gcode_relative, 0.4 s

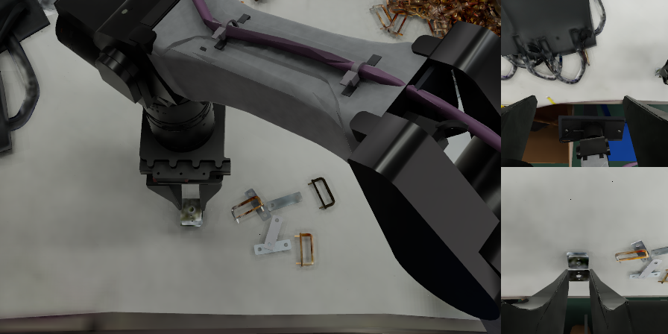R 220 69 33, -2 0 -100, -2 -100 0, 20. L 270 305 306, 44 0 -90, 2 -100 1, 87. Camera 0 -2 703, 35 2 -94, 0 -100 -2

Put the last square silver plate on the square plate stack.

T1 G91 G1 X0.0 Y0.3 Z-0.5 A0.0 B0.0 C0.0 S0.0
